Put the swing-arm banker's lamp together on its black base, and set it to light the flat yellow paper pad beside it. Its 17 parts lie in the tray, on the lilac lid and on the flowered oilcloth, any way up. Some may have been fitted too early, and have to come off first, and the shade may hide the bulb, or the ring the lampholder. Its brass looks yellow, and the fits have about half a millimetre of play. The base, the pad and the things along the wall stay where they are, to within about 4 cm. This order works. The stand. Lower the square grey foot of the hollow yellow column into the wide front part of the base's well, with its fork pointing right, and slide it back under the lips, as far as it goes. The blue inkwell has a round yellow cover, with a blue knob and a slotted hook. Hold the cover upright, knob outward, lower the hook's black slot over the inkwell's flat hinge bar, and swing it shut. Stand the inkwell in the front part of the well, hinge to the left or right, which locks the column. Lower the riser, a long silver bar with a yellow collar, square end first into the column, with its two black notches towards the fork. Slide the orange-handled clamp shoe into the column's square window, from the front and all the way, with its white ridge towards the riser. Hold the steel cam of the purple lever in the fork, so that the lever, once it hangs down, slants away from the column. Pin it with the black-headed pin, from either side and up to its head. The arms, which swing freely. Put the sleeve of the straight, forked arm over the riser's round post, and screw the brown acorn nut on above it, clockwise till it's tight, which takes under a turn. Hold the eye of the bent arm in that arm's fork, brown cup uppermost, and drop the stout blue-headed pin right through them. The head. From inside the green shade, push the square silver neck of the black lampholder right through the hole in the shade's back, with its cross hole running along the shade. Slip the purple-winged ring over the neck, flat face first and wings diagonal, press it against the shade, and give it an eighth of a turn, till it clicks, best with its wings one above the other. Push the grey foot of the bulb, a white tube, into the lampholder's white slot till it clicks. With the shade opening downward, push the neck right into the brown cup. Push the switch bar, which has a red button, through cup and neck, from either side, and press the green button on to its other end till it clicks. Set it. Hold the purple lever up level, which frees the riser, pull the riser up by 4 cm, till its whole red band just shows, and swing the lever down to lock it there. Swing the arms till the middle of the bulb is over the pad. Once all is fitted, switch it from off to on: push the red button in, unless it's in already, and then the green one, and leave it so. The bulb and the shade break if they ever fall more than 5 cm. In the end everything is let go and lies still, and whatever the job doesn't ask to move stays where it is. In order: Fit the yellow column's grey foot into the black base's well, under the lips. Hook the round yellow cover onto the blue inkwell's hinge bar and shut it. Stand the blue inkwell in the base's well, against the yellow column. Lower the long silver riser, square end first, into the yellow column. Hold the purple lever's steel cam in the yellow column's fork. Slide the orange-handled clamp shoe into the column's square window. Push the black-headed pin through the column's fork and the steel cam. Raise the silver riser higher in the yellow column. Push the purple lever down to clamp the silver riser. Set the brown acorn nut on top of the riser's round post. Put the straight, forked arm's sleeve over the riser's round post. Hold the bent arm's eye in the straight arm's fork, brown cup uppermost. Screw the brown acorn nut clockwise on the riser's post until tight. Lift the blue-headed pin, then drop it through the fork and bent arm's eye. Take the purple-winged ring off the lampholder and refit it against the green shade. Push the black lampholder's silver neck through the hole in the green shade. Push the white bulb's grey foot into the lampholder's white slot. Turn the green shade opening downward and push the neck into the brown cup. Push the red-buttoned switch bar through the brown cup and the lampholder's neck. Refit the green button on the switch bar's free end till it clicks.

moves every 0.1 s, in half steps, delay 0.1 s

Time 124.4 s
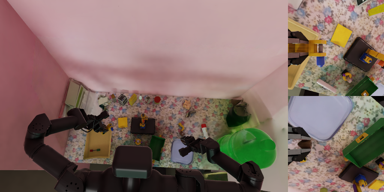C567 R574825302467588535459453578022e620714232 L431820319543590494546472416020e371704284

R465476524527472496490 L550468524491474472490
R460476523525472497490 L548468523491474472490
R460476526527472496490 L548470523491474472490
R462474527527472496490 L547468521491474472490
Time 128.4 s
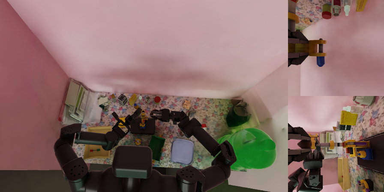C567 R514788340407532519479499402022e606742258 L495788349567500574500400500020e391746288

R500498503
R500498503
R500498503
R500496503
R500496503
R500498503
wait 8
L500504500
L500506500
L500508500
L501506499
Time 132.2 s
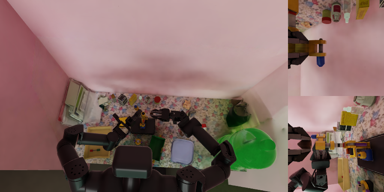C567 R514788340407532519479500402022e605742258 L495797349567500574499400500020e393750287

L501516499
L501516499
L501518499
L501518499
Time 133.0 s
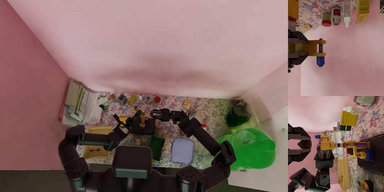C567 R514788340407532519479500402022e605742258 L496801349567500574499400500020e395751286

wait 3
L500500500501502501514
L500500500501502501514
L480502480500500500513
L460508458499500501505
R477498503501502501490 L455510452
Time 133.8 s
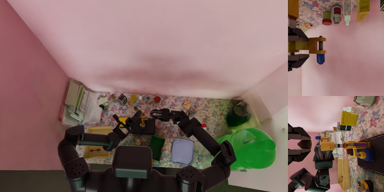C567 R514788340407532519479500402022e605742258 L494799346568498573499400498032e393751286

R460498506 L459512462
R453496502 L470502473
R465496501500498503490 L477502480
R470498501 L489500489
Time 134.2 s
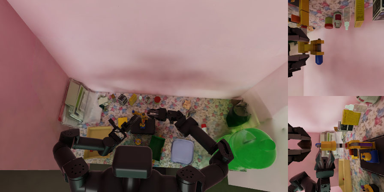C567 R507787341407531520479500402022e603744261 L487801339568499573500400500032e388750282

R477502503 L494500497
R482502501
R484502501
R484504501501500501490
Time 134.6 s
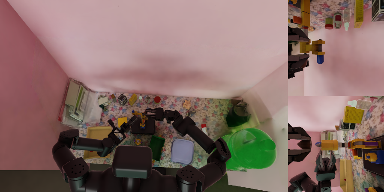C567 R503788342407530520479500402022e601745262 L487801338568500573500400500032e387749281

R484502501
R486504500
R490504499
R496502499
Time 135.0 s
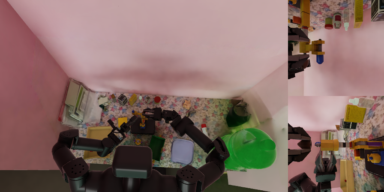C567 R500788342407529521479501402022e600746263 L486801338568500573500400500032e387749281

hold
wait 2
R500506500
R499508499
R499510499500498497490
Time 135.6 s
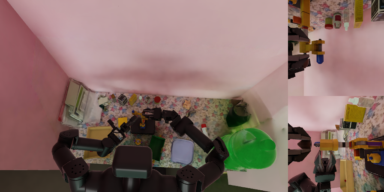C567 R500788342407529521479501402022e599747263 L486801338568500573500400500032e387749281

R497512497
R499508499
R499506499
R500508500
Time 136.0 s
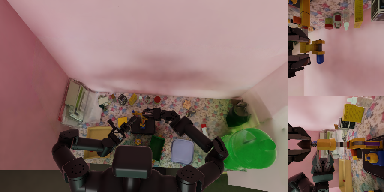C567 R500790342407531520479502402022e599747264 L486801338568500573500400500032e387749281

R500508497
R500508497
R500508497
R500508497
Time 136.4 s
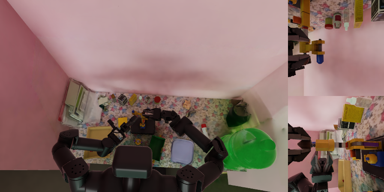C567 R500791343407531520479502402022e599747264 L486801338568500573500400500032e387749281

R499510496
R499512496
R500514494
R500500500500500500490
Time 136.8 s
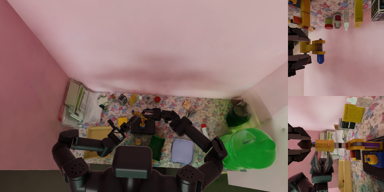C567 R499791343407530520479502402022e598748264 L486801338568500573500400500032e387749281

hold
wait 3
R499500499
R497500497
hold
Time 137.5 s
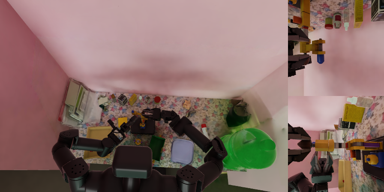C567 R499791343407530520479502402022e598748264 L486801338568500573500400500032e387749281

R497500497
R499502496
R500502497
R500504497
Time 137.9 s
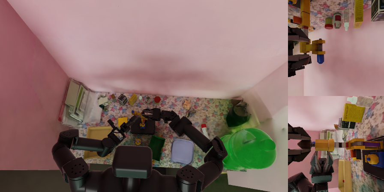C567 R499791342407530520479502402022e598748264 L486801338568500573500400500032e387749281

R500506497
R501506499
R501508499
R500510497
R500512497
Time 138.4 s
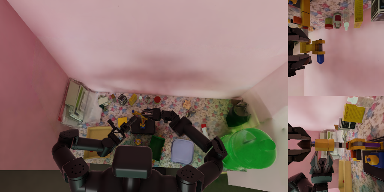C567 R499791343407529521479503402022e598748264 L486801338568500573500400500032e387749281

R500514497
R501516496
R501514496
R500500500500500500490
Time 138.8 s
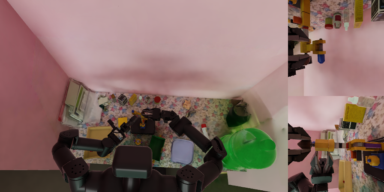C567 R499791343406529521479503402022e598748264 L486801338568500573500400500032e387749281

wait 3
R501500499
R501498499
R501496499
R503496497
R503496497
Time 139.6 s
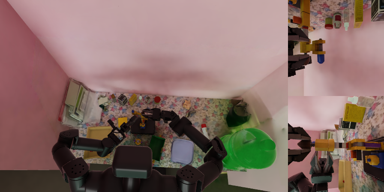C567 R499791343407529520480503402022e598748264 L486801338568500573500400500032e387749281

R501498496
hold
hold
hold
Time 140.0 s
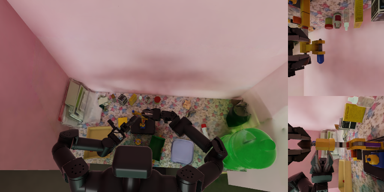C567 R499791342406529520479503402022e598748264 L486801338568500573500400500032e387749281

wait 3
R501498501
R503498503
R503500503
R503500503
R503500503
R503500503
R503502503
hold
R500502500
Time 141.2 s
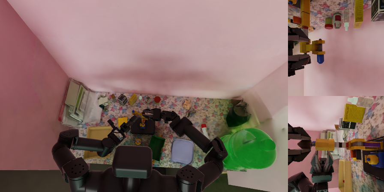C567 R500791342406529521479503402022e598748264 L486801338568500573500400500032e387749281

hold
R500504500
R500506500
R499506499
R496506499
R497506500
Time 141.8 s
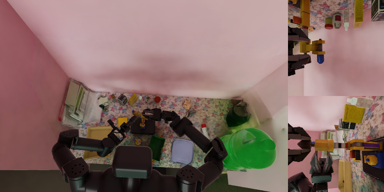C567 R500791343406529521479503402022e598748264 L486801338568500573500400500032e387749281

R499508499
R499508499
R499508499
R499506499
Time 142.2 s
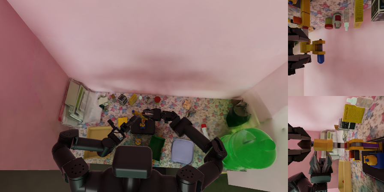C567 R500792343406528521479503402022e598748264 L486801338568500573500400500032e387749281

R499506499
R499506499
R499506499
R500500500
hold
